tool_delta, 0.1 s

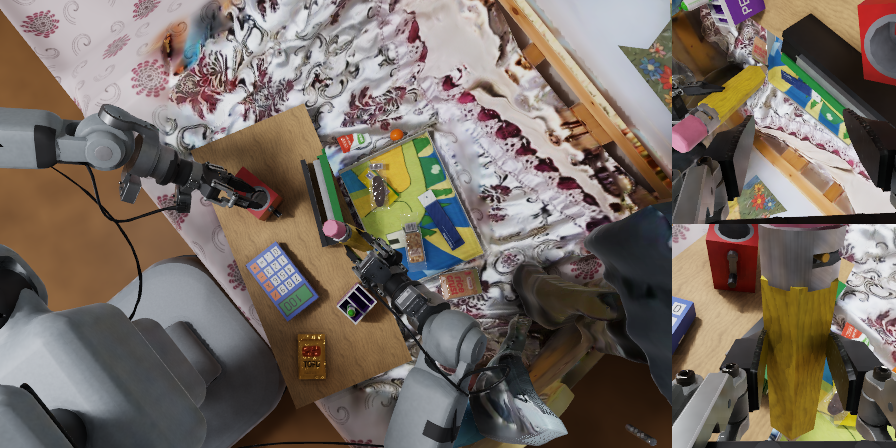R 18 1111 24, -53 61 59, 64 -16 75, 37. L -177 1095 106, 78 58 -25, -35 73 59, 56. Camera 1390, -1 100 5, 100 1 0

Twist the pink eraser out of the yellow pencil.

R476511499497494500463 L490495508498502509499
